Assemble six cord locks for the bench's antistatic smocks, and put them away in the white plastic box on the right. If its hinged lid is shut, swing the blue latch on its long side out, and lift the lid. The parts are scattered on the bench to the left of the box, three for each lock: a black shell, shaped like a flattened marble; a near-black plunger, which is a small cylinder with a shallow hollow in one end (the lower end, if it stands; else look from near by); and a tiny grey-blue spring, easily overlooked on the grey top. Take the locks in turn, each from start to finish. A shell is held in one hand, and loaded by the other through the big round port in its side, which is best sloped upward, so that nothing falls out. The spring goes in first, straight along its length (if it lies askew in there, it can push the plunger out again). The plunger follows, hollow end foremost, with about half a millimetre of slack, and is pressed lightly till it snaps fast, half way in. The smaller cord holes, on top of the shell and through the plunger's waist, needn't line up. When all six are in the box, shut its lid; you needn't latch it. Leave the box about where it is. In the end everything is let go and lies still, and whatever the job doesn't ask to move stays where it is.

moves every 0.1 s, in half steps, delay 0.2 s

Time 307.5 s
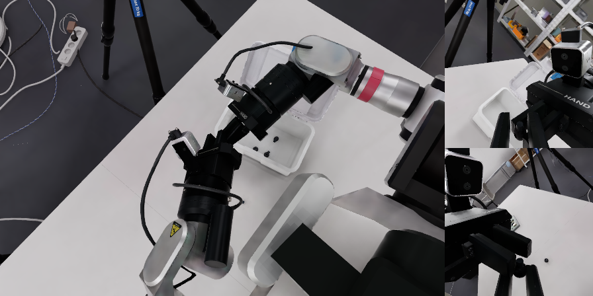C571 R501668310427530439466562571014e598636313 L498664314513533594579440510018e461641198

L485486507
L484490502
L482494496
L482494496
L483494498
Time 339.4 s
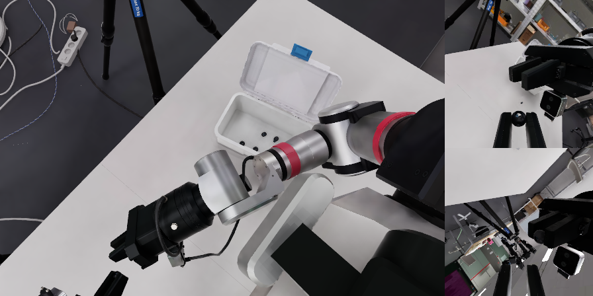C571 R448662254416533457516439422016e560648306 L452668244536529589578438489014e455609144

R498498504
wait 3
R501502504497502500500e505502496
R505510509488508494500e514506492
R511524514473514486500e524508486
R517536522463520479500e533510481
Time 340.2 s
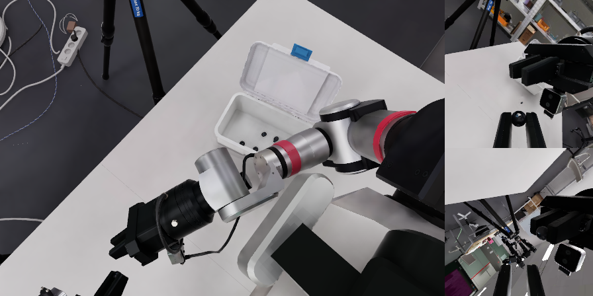C571 R448662255415532458515438423016e561648307 L452668244536529589578438489014e455609144

R524548530452528475500e544512472
R532558534444534471500e552512466
R541570539437538466500e560512460
R550576544430544463500e565508456
R560584547425550463500e571504451
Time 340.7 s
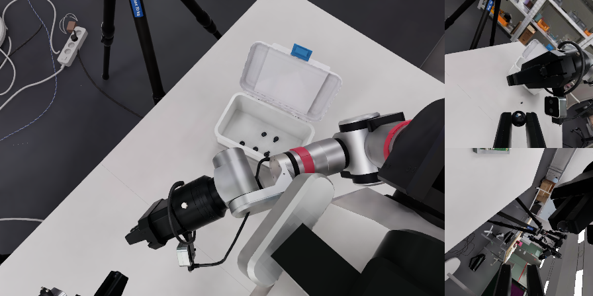C571 R454673262413535464483412455016e571650301 L452668244536529589578438489014e455609144

R573590547425554463500e573498447
R586594547423560461500e573492444
R597596545425562463500e574486442
R606594544427564466500e571480441
R616592540430566469500e566476442
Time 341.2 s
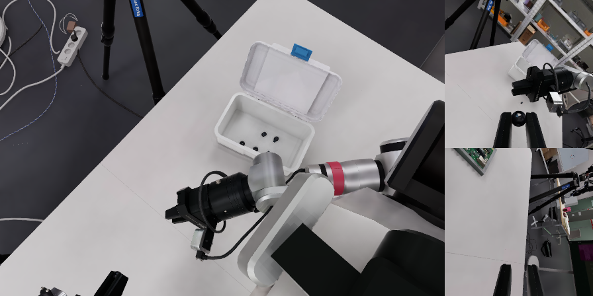C571 R472695274413545480451420535016e589650288 L452668244536529589578438489014e455609144

R621584534436564471500e562472443
R625578529440564473500e555468446
R620568522447560475500e548468451
R615558516455556479500e542468456
R604546512464548483500e534470463
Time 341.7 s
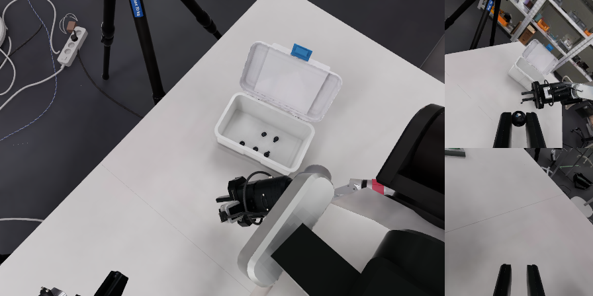C571 R502716284420560498476472593016e605644275 L452668244536529589578438489014e455609144

R587536507472540487500e526474469
R565524505480530491500e520480477
R538514500489516493500e510488484
R516506500495508497500e504496492
hold
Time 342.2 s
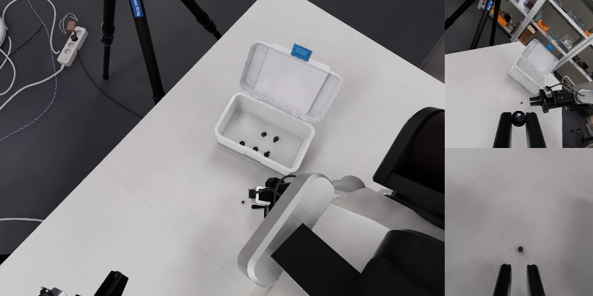C571 R523726287429570507509499600016e612637267 L452668244536529589578438489014e455609144

hold
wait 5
R490502500
R481506502
R484504502
R487504503
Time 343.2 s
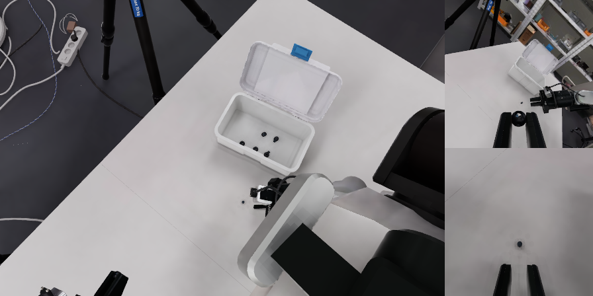C571 R523726286430571508512501599016e612637265 L452668244536529589578438489014e455609144

R484506502
R482504504
R485502504
R487504503e494508512
R486504501e493508513
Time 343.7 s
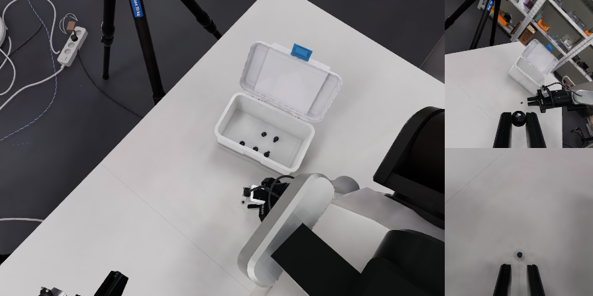C571 R520728287430571508512501599016e608640265 L452668244536529589578438489014e455609144

R488502502
R488502502
R488504502
R490504503
R491502502
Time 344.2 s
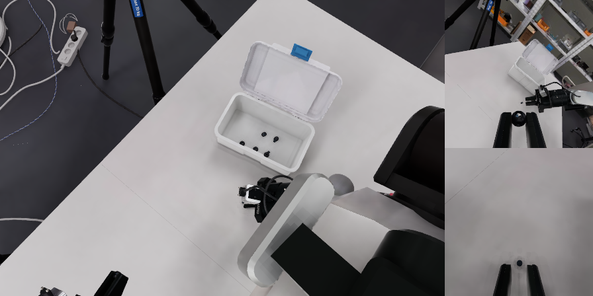C571 R517728287430571508512501599016e607641266 L452668244536529589578438489014e455609144

R491502502
R491502502
R494500502
R496502501e501502514
R496504501e501504517
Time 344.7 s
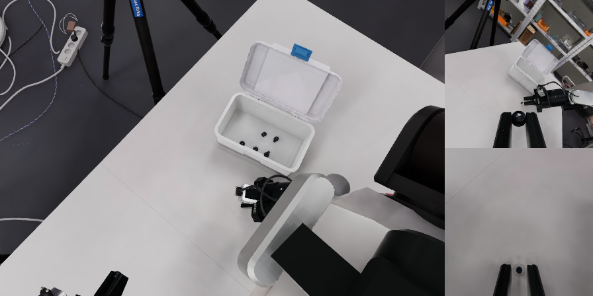C571 R515729288430571508512501599016e605642266 L452668244536529589578438489014e455609144

R493504501
R493504501
R493504501
R493504501
R492502499
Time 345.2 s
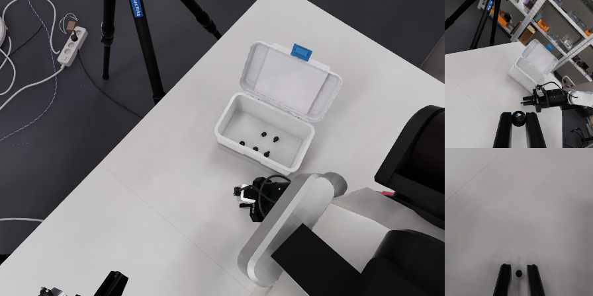C571 R514730288431572508512501599016e604643268 L452668244536529589578438489014e455609144

R494502499
R494502499501498502489
R497500500501498502489
R498500501500500500495
hold
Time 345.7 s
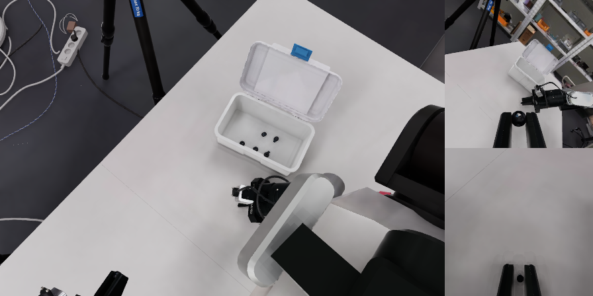C571 R513731287430571508512500599008e604644268 L452668244536529589578438489014e455609144

hold
hold
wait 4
R500488500500500500494
R502476499500500500494
R502480499500500500494
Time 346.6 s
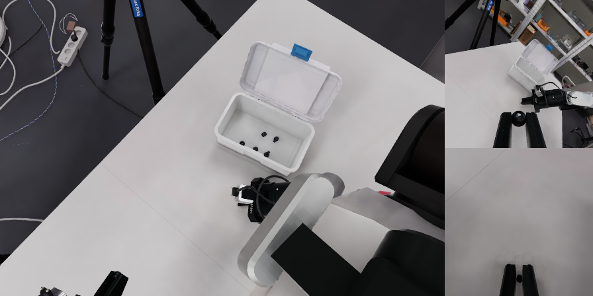C571 R513731288430571508512500599006e604644268 L452668244536529589578438489014e455609144

R503480500
R501474502
R500480500
R500494500e508496507
Re506498511
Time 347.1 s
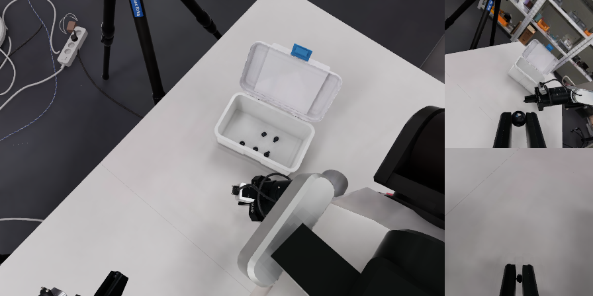C571 R513725288430571508511500599006e606642265 L452668244536529589578438489014e455609144

hold
hold
hold
R493498498e500502503
R478496495492500503494e490508510
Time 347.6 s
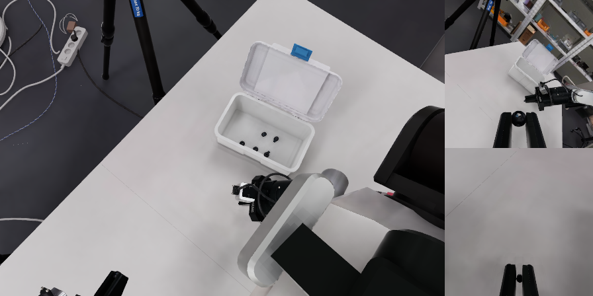C571 R513724288430571508511500599006e606642266 L452668244536529589578438489014e455609144

R456492489488498507494e481516521
R434488484483496508494e469524532
R416482475478492507494e457530542
R402472470473490508494e446532551
R393464465469488509494e435532557
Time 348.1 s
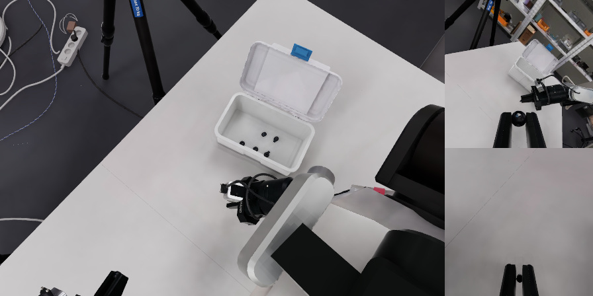C571 R503722285427568499510511599006e601645271 L452668244536529589578438489014e455609144

R387456457468484508494e423530564
R386446453470482504494e414524568
R391436449470478501494e405516570
R399430447472476497494e398506571
R409426450475474491494e392494570
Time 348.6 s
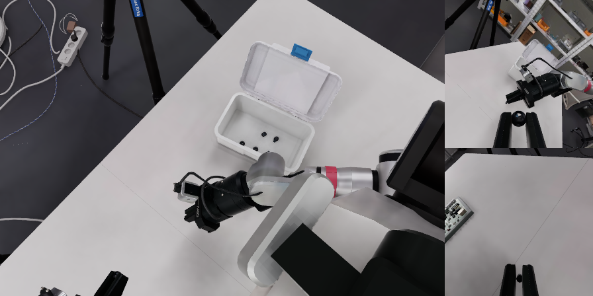C571 R472709272426559468495542590006e579652287 L452668244536529589578438489014e455609144

R420420451480472488494e390482567
R433418454483474485494e389470563
R446420458489474483494e392460557
R457424465494476479494e395450550
R466424473498478478494e400442544
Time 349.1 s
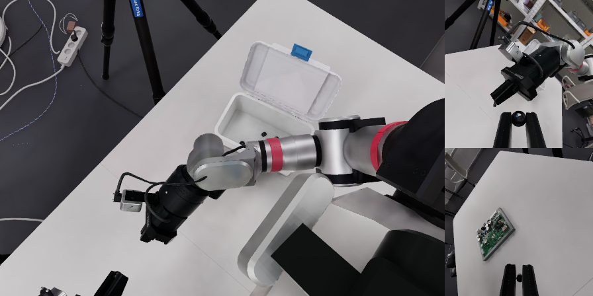C571 R455691260442558443483559579006e555648302 L452668244536529589578438489014e455609144

R474428480504480479494e409438536
R482432486507484479494e418434529
R487438493508488481494e429436523
R492444499509490483494e441438519
R496452501510492484494e452444513
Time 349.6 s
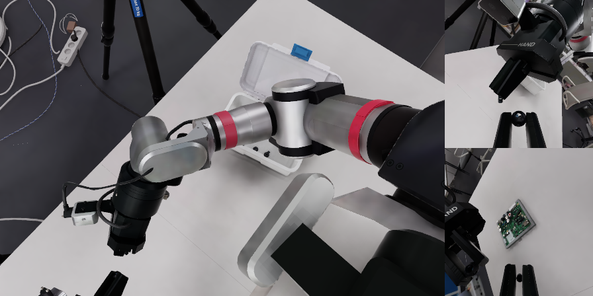C571 R447671253466568435482563575006e531633312 L452668244536529589578438489014e455609144

R497462502510494487494e462454507
R497472502508496491494e474466506
R500484503503500495494e487480503
R501496502e497494502
hold
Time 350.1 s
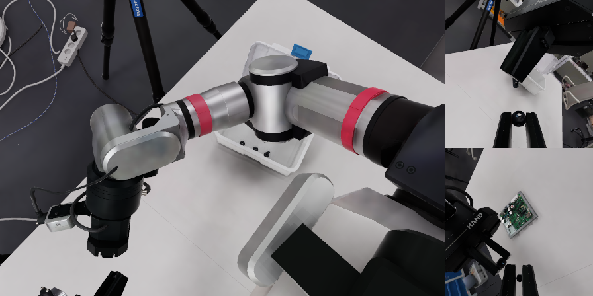C571 R447662253476575438484560578006e522623314 L452668244536529589578438489014e455609144

hold
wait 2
R498498491507504515494
R494494479512510528494
R496494472513510533494
R497496477514508530494
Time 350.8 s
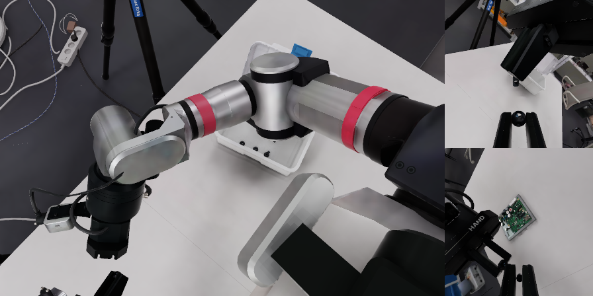C571 R446661252469575441483556581006e523623315 L452668244536529589578438489014e455609144

R499498486508506519494
R502500486504504515494
R502504486507506515494
R504506482508506517494
R502504480506504518494
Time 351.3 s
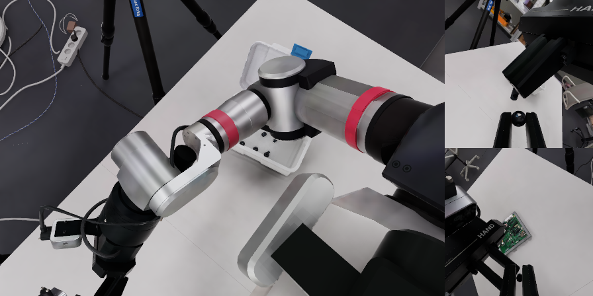C571 R445661248450571451479545587006e528627316 L452668244536529589578438489014e455609144

R503502485504502512494
R504504492
R505506493
R507508492
R505506491
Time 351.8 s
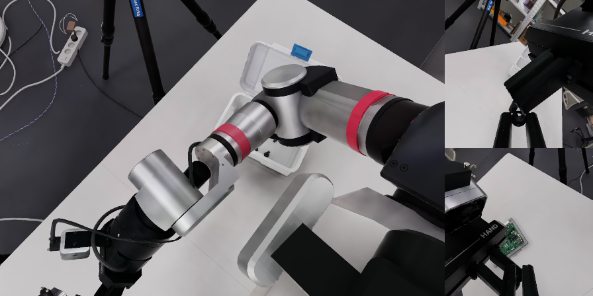C571 R446662245442568456477539589006e530631315 L452668244536529589578438489014e455609144

R507506492
R508504494
R508504494
R508504497
R508502497
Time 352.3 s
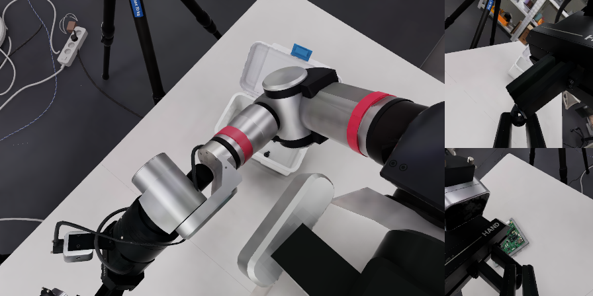C571 R447662244441568456477539589006e531632314 L452668243536530588578438489014e455609144

R508500497499500496494
R508500497
R505498496498498497494
R505500496497496492494
R502502496496496488494
